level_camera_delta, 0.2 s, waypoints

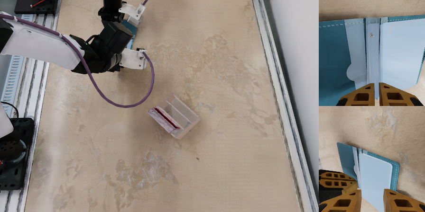R -119 706 546, 14 68 72, -14 73 -67, 21. L -149 725 635, -9 94 -32, -16 -33 -93, 0. Camera 753, 1 90 44, 100 -1 0

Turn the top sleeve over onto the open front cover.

R500500500500500500499 L501487495499501497500
